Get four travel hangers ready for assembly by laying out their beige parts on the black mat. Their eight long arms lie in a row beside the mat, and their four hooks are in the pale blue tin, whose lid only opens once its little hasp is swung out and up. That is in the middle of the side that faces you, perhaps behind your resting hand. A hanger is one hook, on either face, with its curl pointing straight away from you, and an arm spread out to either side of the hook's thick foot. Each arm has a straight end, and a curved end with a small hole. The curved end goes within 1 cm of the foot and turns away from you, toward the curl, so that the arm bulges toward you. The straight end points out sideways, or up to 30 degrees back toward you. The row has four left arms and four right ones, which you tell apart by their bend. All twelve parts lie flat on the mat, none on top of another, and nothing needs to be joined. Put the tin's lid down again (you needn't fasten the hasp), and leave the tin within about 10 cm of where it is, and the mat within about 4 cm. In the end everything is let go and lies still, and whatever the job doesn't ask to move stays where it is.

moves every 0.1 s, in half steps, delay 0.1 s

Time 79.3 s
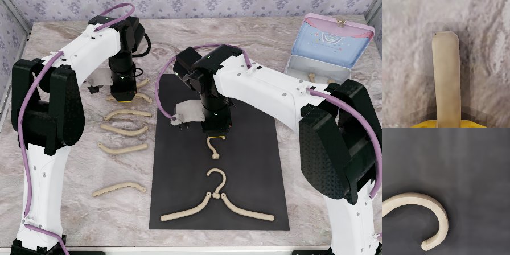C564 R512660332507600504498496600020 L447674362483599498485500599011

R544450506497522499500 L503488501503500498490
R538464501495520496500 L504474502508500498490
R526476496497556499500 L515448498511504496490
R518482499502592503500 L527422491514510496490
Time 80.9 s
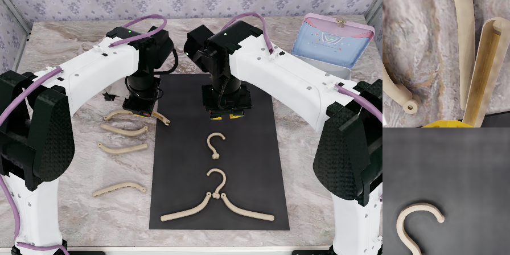C564 R518651333507600503600493501020 L465663343487599504524499597000

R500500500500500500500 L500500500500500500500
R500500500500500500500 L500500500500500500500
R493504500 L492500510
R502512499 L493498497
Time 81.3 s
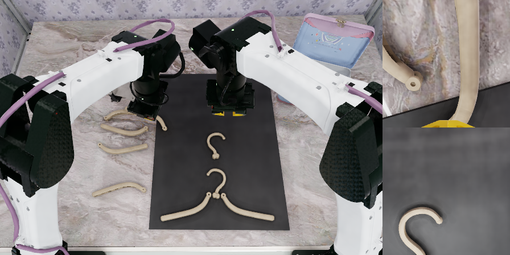C564 R519648334505600505600495492020 L468663341490599505531498595000

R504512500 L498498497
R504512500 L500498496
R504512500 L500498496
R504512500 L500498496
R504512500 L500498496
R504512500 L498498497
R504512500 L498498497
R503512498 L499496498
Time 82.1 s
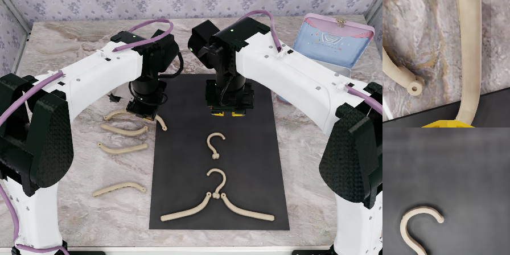C564 R519648334505600505600495492020 L468663341490599505531499595000

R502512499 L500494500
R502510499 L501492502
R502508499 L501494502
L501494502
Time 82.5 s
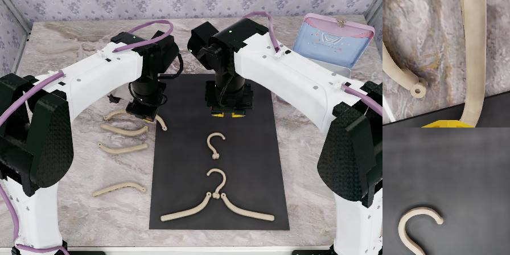C564 R519649334506600504600494492020 L467663340489599504531499595000

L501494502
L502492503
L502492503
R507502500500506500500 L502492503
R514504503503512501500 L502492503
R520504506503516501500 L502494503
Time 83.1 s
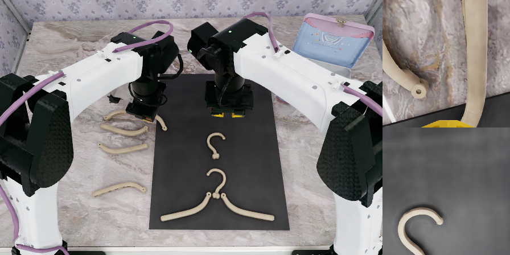C564 R519650334506600503599494491020 L467663340489599504531499595000

R525504511505520501500 L502494503
R544494527515526505500 L501496502
R564488536523530507500
R565476542528528509500
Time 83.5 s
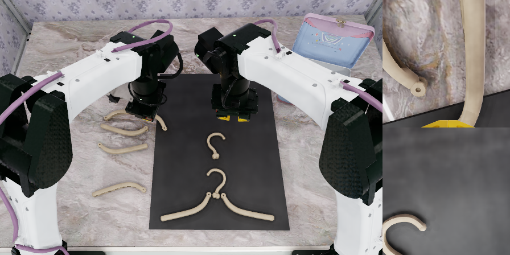C564 R524654333509600500598491482020 L467663340489599505531499595000

R567460553537528508500
R566458559542528508500
R567464553539528507500
R575468555540528504500
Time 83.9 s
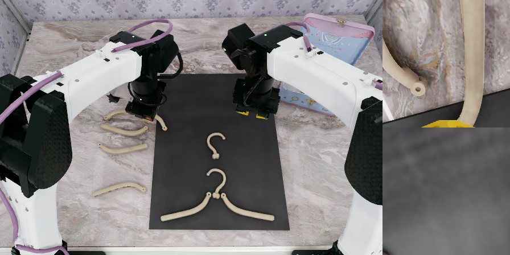C564 R536654337508599507594495466020 L467663340489599505531499595000

R577466559540530501500
R574464558540528501500
R577462561541528499500 L499498505503498501514
R581462561542528496500 L498496508507498503507
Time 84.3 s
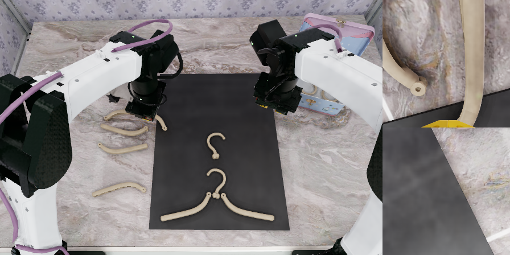C564 R549654341510598515588498452020 L467663340489599505531499595002

R580462559542528496500 L497496511509496504500
R582462558541530494500 L492492519516494507505
R584458559543530493500 L491488524521492508510
R584458559541528491500 L490488527524492509506
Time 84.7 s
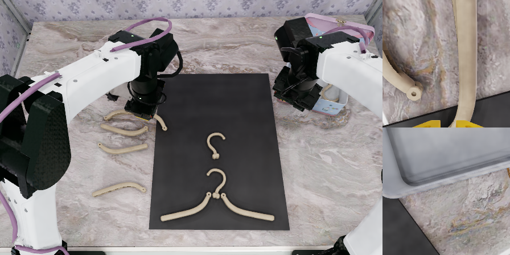C564 R562654346516596523580501440020 L466661342487599509529495595011

R589456559542528489500 L490490527526492512511
R590454560541530487500 L490492530529492513511
R590454560541530487500 L491492531529492513506
R563454551535520488500 L494494525522494510500
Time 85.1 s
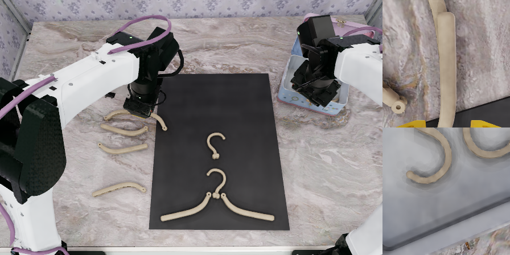C564 R574654351524592530570505429020 L464659345481596519527486595024

R557460545532518488500 L495502522517496509507
R551466539529516487500 L496512516511496510507
R553470538528518488500 L496518512508496509500
R554472535526518489500 L499520510507498508500
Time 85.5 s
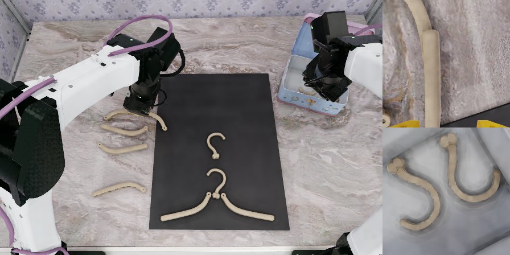C564 R582653355530589535565508424020 L463658348476594526526480595031

R548474534524514490500 L499524510505498509500
R540478532522512489500 L500528507502498508500
R530480526518510491500 L500528504501498506500
R526484524516508492500 L501534502499500505500
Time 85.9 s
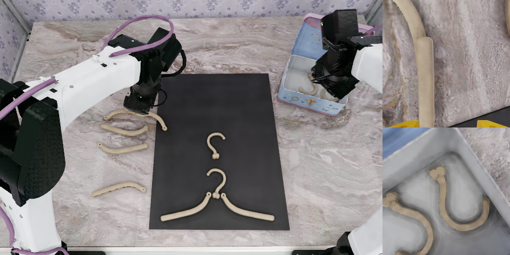C564 R587651357535586538560510421020 L462658349474592529525478594031

R526488524516508492500 L501540502497500507500
R531492524515508491500 L500546500495500508500
R531494524515510491500 L501552497493500509500
R528494523514508492500 L501554497491500508500
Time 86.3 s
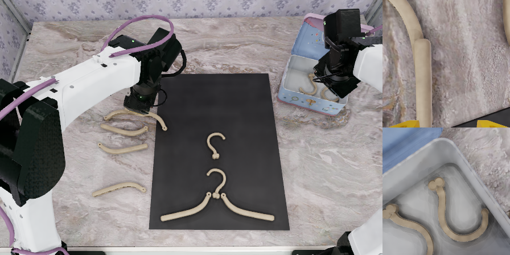C564 R589651358537585539559511420020 L462658349473592529525477594031

R522492522512506493500 L500554496491500508500
R519490519513506494500 L501550497492500507500
R516488519513504494500 L501544497494500506500
R516486519513504494500 L501542497494500506500
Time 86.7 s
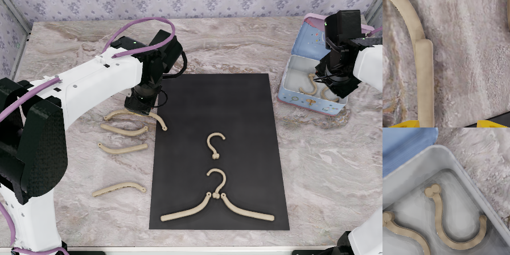C564 R591652359538584539557512419020 L462659349472592528525478594031

R515488517510504494500 L501542497494500506500
R515488517510504494500 L500538496494500506500
R514488515510504494500 L501524497
R509492511507502496500 L500508500
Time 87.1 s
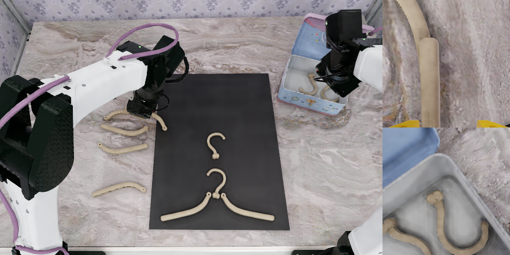C564 R592651360539583540557513419020 L462664349470592526526482595031

R504496507
hold
hold
hold
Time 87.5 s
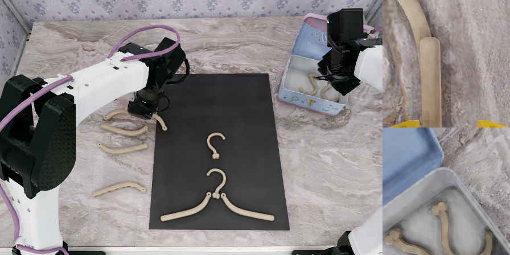C564 R593650361541581542556514419020 L462665349470592526526482595031

hold
R501506513498502501500
R504510530498506501500
R506510545498508504500
R509500553500510504500
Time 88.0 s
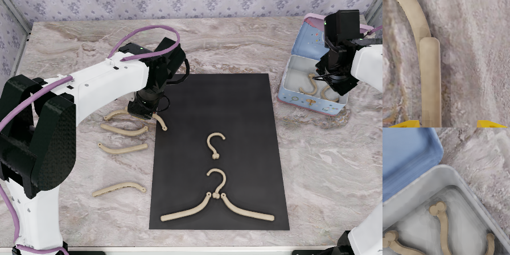C564 R593654363541582540556512418020 L462665349470592526526482595031

R506488534502508503500
R504486514501506502500
R500488500
R500488500
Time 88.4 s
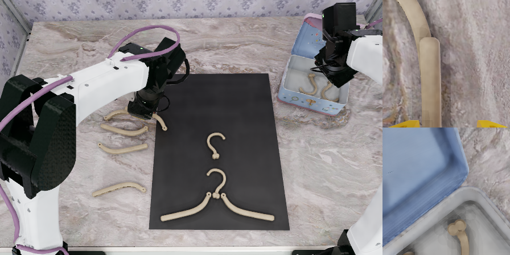C564 R594655369542582540553514416020 L462665349470592526526482595031

R498486501 L500504500
R498486501 L499510498498500501500
R500502500496502500500 L498520497495500503500
R499522498491500501500 L496530493491500505500
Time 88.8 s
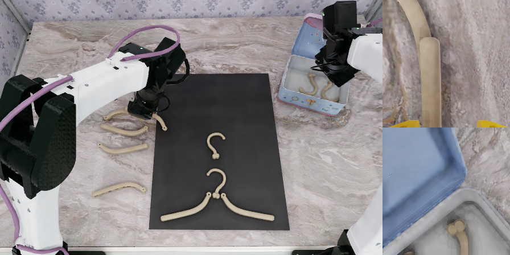C564 R594654369542582539552514416020 L462665349470592526526482595031

R499542494487500501500 L496534493491500505500
R499550491487500501500 L497528495493500504500
R499544491488500500500 L498518497
R499534494491500501500 L498514497
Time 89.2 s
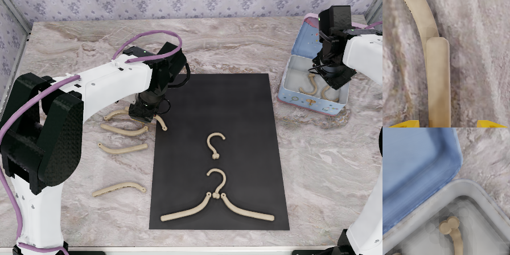C564 R594659368542584534552509415020 L461668348468592523526485595031

R499528494493500500500 L498514497497500502500
R500524496494500501500 L498514497
R500520496 L498516497
R500520496494500501500 L498516497
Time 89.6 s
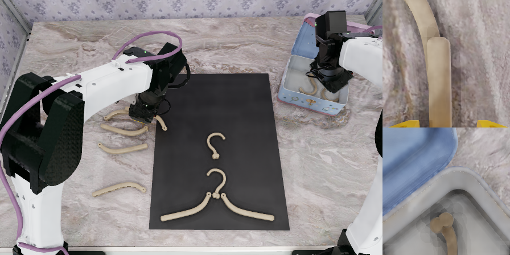C564 R594663367542585531552506415020 L461669348468592523526486595031

R500522496494500501500 L498514497
R499524494494500501500 L498516497497500502500
R498516497 L498514497
R499508498 L498514497
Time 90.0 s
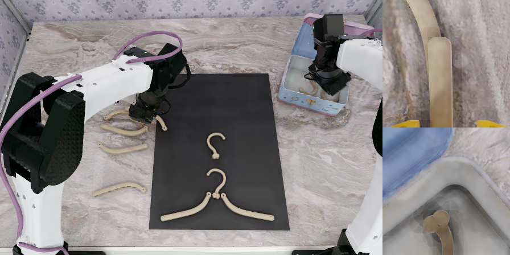C564 R594666367542586529552504414020 L461669348468592522526486595031

R499506498 L498512497
R499506498 L499510498
R499506498 L499510498
R499504498 L499508498
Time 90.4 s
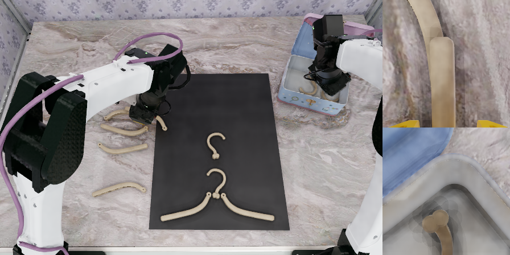C564 R594666367542586529551504414021 L461670348467592522526487596031

R499504498
hold
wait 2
L499504498
L499504498498500501469
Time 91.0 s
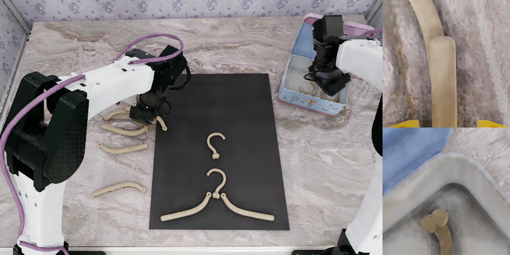C564 R594667367542586529551503414021 L461671348467592521526487596031

L499502498498500501469
L500502500500500500488
L500502500500500500489
L500502500500500500489
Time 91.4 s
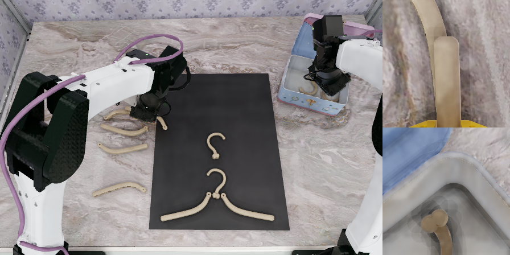C564 R594667367542586529551503414021 L461671348467592521526487596012

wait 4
R497508499497498499500 L501490502502500499490
R498516497 L502478503505500497490
R498522497496500500500 L504464507509500495490
R499522494493500500500 L505452509512500493490
R499520494494500501500 L506442510514500492490
R498514497 L509436511515500491490
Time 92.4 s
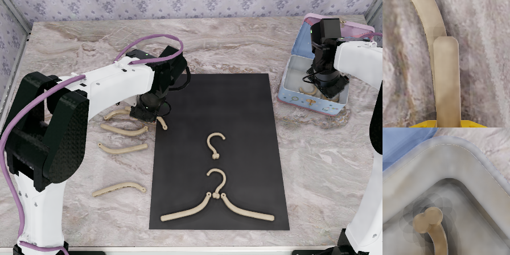C564 R594670366542587526551501414021 L461671347467592521526487596012

R498508501498498501500 L507430512517500490490
R498506501 L507434512515500491490
R498506501 L506436510515500491490
R498506501 L506438510515500491490
